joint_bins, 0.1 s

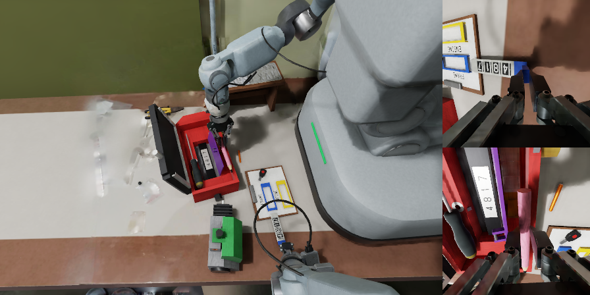R joints -53 67 -3 91 131 17 79, 340 -88 104, -6 26 -96, -98 -21 0, 13. L joints 16 -28 87 -82 69 -25 -9, 172 274 31, -15 -47 -87, -7 88 -47, 7. Camera 379 439 911, -3 -54 -84, -100 8 -1

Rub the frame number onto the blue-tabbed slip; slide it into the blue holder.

128 128 128 128 128 128 128 0 128 128 128 128 128 128 128 0
